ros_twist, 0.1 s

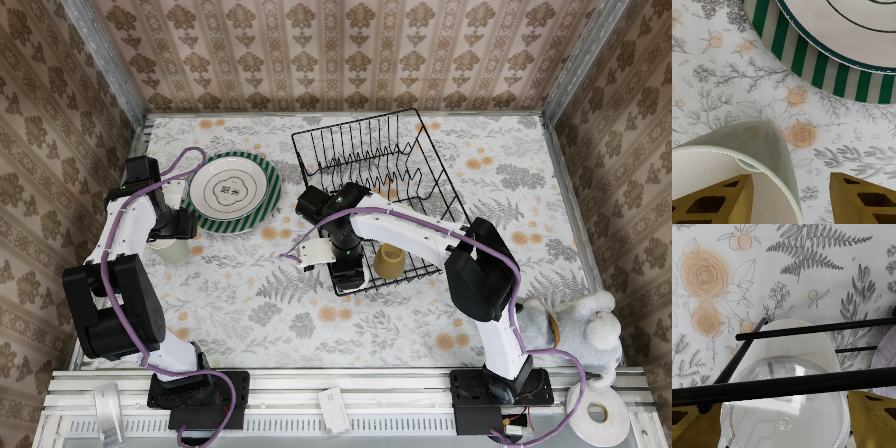R 236 6 95, -1 0 -100, 99 14 -1, 62. L 323 375 105, 30 1 -95, 0 -100 -1, 34. Camera -164 24 992, 49 0 -87, 0 -100 0

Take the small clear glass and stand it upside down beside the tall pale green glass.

right_twist: {linear: {x: -0.004, y: -0.015, z: 0.048}, angular: {x: 0.05, y: -0.04, z: 0.00}}
right_gripper: {position: 0.021}
left_twist: {linear: {x: 0.000, y: -0.007, z: 0.069}, angular: {x: 0.03, y: -0.23, z: -0.02}}
left_gripper: {position: 0.036}
